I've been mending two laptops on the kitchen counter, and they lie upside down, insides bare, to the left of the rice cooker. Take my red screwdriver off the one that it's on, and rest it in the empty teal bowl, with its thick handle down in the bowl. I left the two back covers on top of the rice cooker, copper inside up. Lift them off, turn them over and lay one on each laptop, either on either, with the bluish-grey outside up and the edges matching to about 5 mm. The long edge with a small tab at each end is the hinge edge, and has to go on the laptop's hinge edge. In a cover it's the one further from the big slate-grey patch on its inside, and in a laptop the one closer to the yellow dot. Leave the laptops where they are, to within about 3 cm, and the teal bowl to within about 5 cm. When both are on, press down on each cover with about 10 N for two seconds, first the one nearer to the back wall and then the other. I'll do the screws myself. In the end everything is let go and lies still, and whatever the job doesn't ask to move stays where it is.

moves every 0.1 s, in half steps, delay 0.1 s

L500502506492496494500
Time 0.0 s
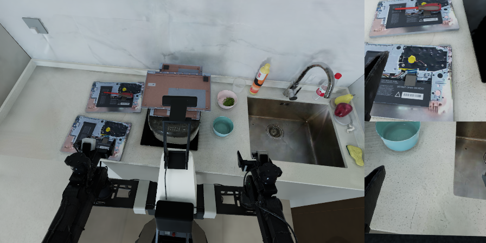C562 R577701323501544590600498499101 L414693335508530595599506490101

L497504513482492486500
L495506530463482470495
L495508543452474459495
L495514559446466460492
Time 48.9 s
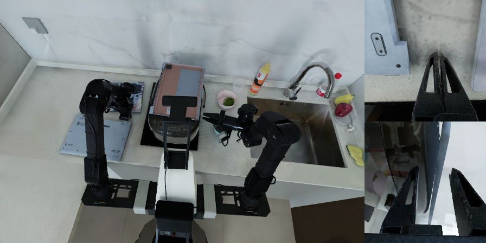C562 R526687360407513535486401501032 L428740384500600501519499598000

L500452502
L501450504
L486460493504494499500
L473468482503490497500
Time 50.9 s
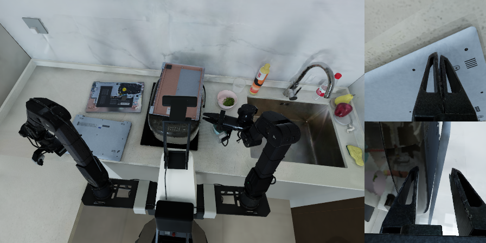C562 R526687360407513535486401501032 L355732330497600499418498557000

L501546496
L504540501
L506524509
L505510513
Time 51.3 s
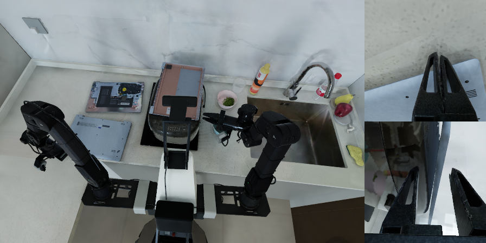C562 R526687360407513535486401501032 L354740329498600500415498553000

L502502516
L500500516
L502500514
L501500512
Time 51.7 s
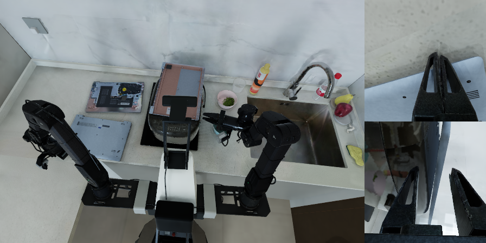C562 R526687360407513535486401501032 L354741331498600499415499553000

L502500508
L501500506
L501500504
L501500504
L502498500
L500498494
L498500486
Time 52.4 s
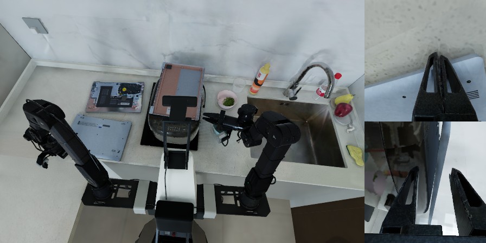C562 R526687360407513535486401501032 L354740331498600499415499553000

L497500480
L498500478
L499500482
L499500488
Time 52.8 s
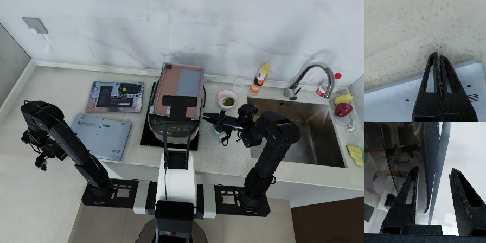C562 R526687360407513535486401501032 L353740329498600500416498554000

L500500494
L501502496
L501502496
L501502496
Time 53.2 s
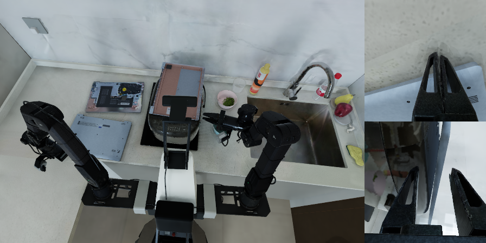C562 R526687360407513535486401501032 L353740328498600500415498553000

hold
hold
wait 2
L500480500
L500458500
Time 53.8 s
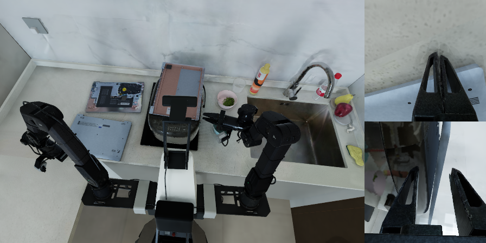C562 R526687360407513535486401501032 L354740327499600499415499553000

R499498502498502500500 L497446503
R498496507498504500500 L493444506
R493492512497508503500 L505456513504500507514
R490488517497510503500 L514466521505500511506
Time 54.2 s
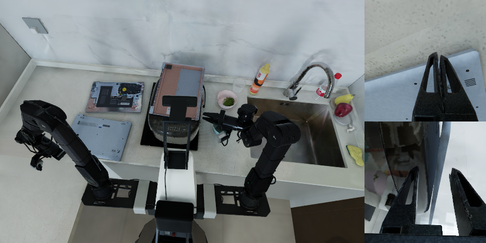C562 R525687361408513537487401503032 L354732327498600499415499553001

R483488515 L540456543510504522506
R478492512 L563444560514508531500
R476496510 L581432574525518541513
R476498510 L588434578532524543511
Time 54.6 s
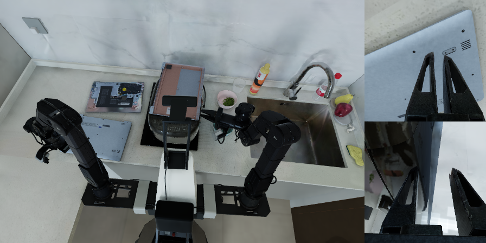C562 R522685363409512540488401503032 L363721338478597510419476554012

R476500510 L593438579541530539516
R475500508 L596440583546536536511
R475500508 L594438577551536530516
R477502508 L596438576553538521511
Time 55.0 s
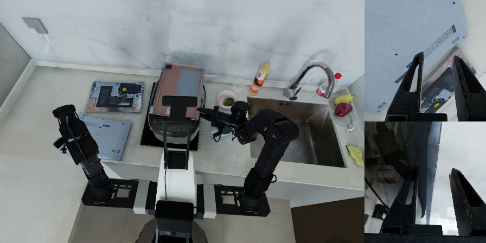C562 R518685365409512540488401504032 L380708354459580544441440554032

R484500508 L592434569553536515516
R489502505 L594434567552534511511
R493504504500500500488 L592432559547530506517
R496506501500500500487 L593432557544530503512
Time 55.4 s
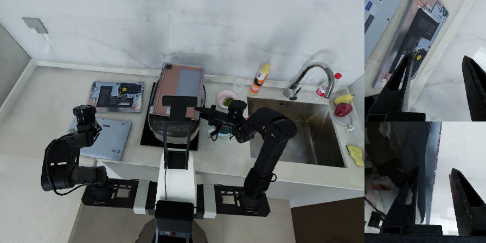C562 R516685366409512540488401504029 L395696366463558573457420542050

R498508500500500500473 L590430553542524504516
R500508500500500500480 L591432549538520503511
R500506500498500500492 L596436545532518502507
R500502500500500500493 L598434545528516503500
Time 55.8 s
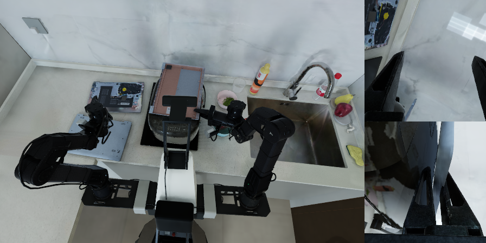C562 R515686366409512540488401504008 L411682376472533590465409523068

R500502500500500500493 L599432540525512502500
L599432539523508500500
L575450526516506498500
L554466517512504497500
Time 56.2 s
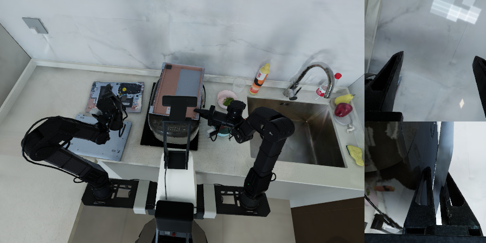C562 R515687366409512540488401504008 L428670383477518596470405510069

L524482506506500499500
L511492503
hold
hold
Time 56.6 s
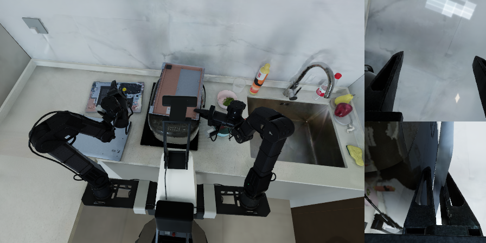C562 R515687366409512540488401504008 L432667385477514596469405507069

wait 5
R500492500
R500484500
R500464500
R500444500
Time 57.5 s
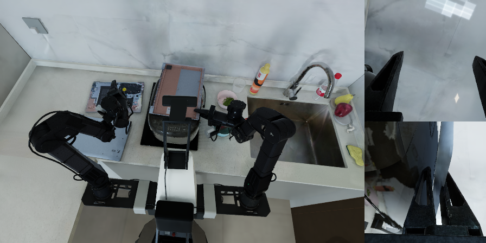C562 R515686366409514539488401505008 L432667385477514596469405507069

R493426506
R487410514506498507493
R467396533504490517493
R451390550502486524493
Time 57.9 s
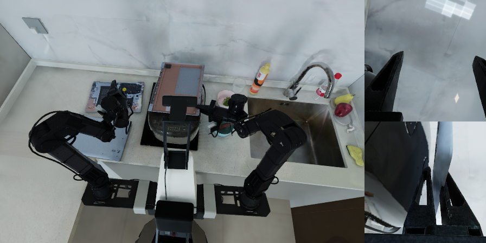C562 R514677368409515538488401510008 L432667385477514596469405507069

R436392556503480526493
R428398550502476524493
R415408540504472524493
R406412535508470523493
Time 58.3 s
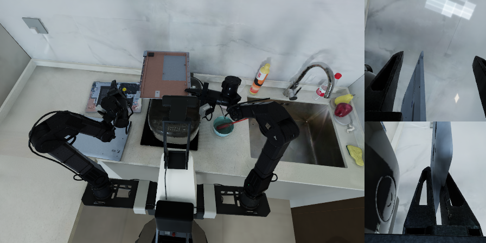C562 R500659378403501523503401514008 L432667385477514596469405507069

R393434526507474521493
R386450521506478517493
R383470520495490514493
R384480524485502512493
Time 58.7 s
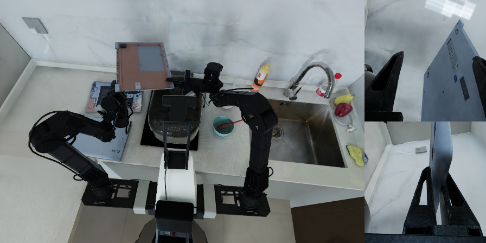C562 R482652382401492510510402515008 L432667385477514596469405507069

R398488528468512510493
R409492530454516512493
R433492530450520513493
R449490528452520514493
